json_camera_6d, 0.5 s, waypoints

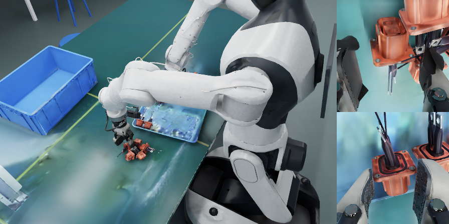R -34 -82 1319, -32 75 58, -87 -47 14, 36. L -190 143 1129, 12 81 58, 87 20 -46, 50. Camera 980, 0 -66 -75
{"right": {"position": [-0.034, -0.082, 1.319], "rotation": [-0.378, 0.458, -0.805, -0.870, -0.473, 0.140], "gripper": 0.036}, "left": {"position": [-0.190, 0.143, 1.129], "rotation": [0.482, -0.554, 0.679, 0.868, 0.195, -0.456], "gripper": 0.050}}

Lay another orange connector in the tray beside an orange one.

{"right": {"position": [-0.034, -0.081, 1.321], "rotation": [-0.379, 0.457, -0.804, -0.869, -0.474, 0.141], "gripper": 0.025}, "left": {"position": [-0.190, 0.147, 1.132], "rotation": [0.482, -0.554, 0.679, 0.868, 0.196, -0.456], "gripper": 0.049}}
